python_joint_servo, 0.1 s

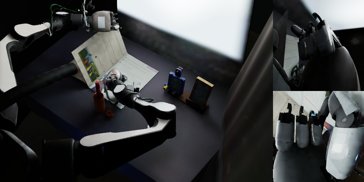R joints -29 -101 77 -113 -16 6, 449 81 27, 6 -3 -100, -50 -87 0, 0, tips 22 79 70, 23 56 76, 9 71 10, 26 66 -2, 39 65 -17. L joints 39 -72 124 52 -65 55, 648 297 181, 40 -11 -91, 43 -85 30, 28, tips 37 -91 76, 35 -32 80, 25 -66 19, 40 -65 2, 52 -63 -12. Camera -208 -462 1119, 51 36 -79, 58 -82 0
right.servo_j([-0.508, -1.762, 1.345, -1.976, -0.287, 0.104])
right.gripper.move(0.000)
right.move_thumb(0.022, 0.079, 0.070)
right.move_index(0.023, 0.056, 0.076)
right.move_middle(0.009, 0.071, 0.010)
right.move_ring(0.026, 0.066, -0.002)
right.move_little(0.039, 0.065, -0.017)
left.servo_j([0.674, -1.258, 2.170, 0.906, -1.127, 0.963])
left.gripper.move(0.028)
left.move_thumb(0.037, -0.091, 0.076)
left.move_index(0.035, -0.032, 0.080)
left.move_middle(0.025, -0.066, 0.019)
left.move_ring(0.040, -0.065, 0.002)
left.move_little(0.052, -0.063, -0.012)

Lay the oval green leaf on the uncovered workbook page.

right.servo_j([-0.523, -1.779, 1.367, -2.022, -0.285, 0.146])
right.move_thumb(0.022, 0.080, 0.070)
right.move_index(0.023, 0.055, 0.076)
left.gripper.move(0.025)
left.move_index(0.035, -0.032, 0.081)
